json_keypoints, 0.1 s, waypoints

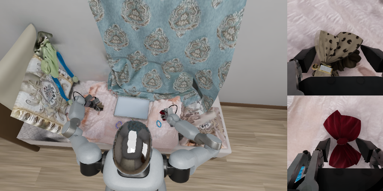R 552 -233 10, 51 10 -85, 19 -98 0, 55. L 597 415 11, 31 -42 -85, -81 -59 0, 88. Camera -117 -31 1390, 54 1 -84, 6 -100 3
{"right": {"points": [490.0, -245.5, 112.0, 544.4, -196.5, 9.9, 558.8, -269.6, 9.7]}, "left": {"points": [560.3, 465.2, 113.5, 553.3, 382.8, 11.0, 640.9, 446.6, 11.0]}}

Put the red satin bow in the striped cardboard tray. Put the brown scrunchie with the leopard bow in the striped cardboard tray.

{"right": {"points": [488.4, -245.3, 110.8, 544.7, -210.2, 8.5, 553.8, -253.4, 8.2]}, "left": {"points": [560.9, 464.7, 113.3, 567.0, 391.9, 10.6, 628.9, 437.5, 10.8]}}
